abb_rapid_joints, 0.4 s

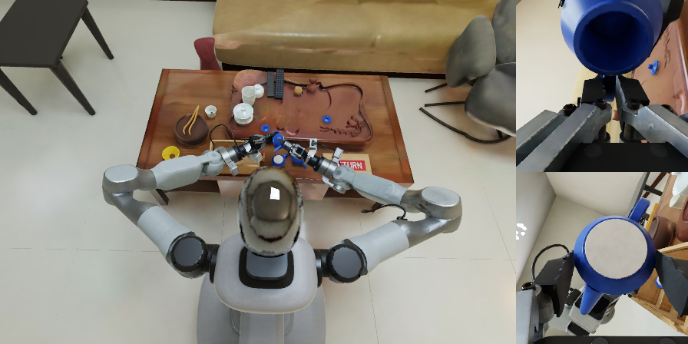R joints -140 -26 80 109 147 1 -41, 500 -46 200, 47 88 10, 36 -9 -93, 62. L joints 152 38 -96 -103 2 -13 -29, 540 -33 192, 48 -87 9, -15 -18 -97, 9. Camera -157 22 1176, 47 1 -88, 4 -100 1
T_ROB_R: MoveAbsJ [-140.0,-26.4,79.8,109.2,146.6,1.4,-41.4], vmax, fine, tool0;
T_ROB_R: g_MoveTo 61.8;
T_ROB_L: MoveAbsJ [152.2,37.9,-96.1,-103.5,2.0,-13.5,-29.1], vmax, fine, tool0;
T_ROB_L: g_MoveTo 9.0;

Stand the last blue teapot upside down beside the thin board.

T_ROB_R: MoveAbsJ [-139.9,-26.3,79.9,109.2,146.6,1.3,-41.2], vmax, fine, tool0;
T_ROB_R: g_MoveTo 49.9;
T_ROB_L: g_MoveTo 35.8;
